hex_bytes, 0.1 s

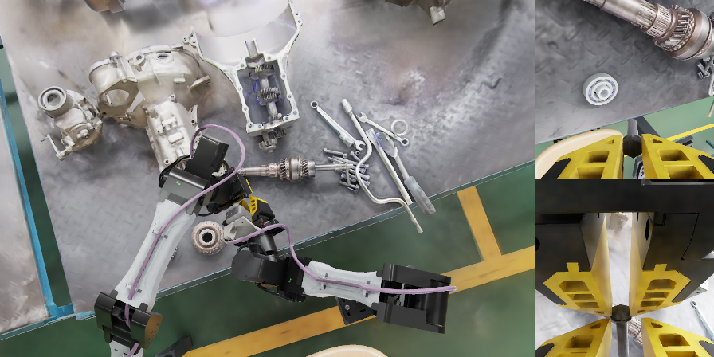R -43 1029 163, -29 29 91, 79 -47 40, 19. L -59 1027 185, 46 88 8, 79 -45 41, 12. Camera 1187, 0 98 21, 100 0 0

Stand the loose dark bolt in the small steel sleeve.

7D88917D0829795855CF97F480778483780F890FFF
